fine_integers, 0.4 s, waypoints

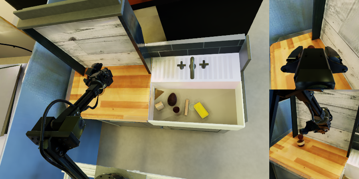R 390 162 213, 31 79 -53, 94 -35 2, 56. Camera 161 -243 792, 27 33 -91, 14 -94 -30
38976,16202,21301,-19338,-13529,-10847,5571

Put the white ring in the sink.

39454,19353,12215,-18612,-13740,-10846,5600
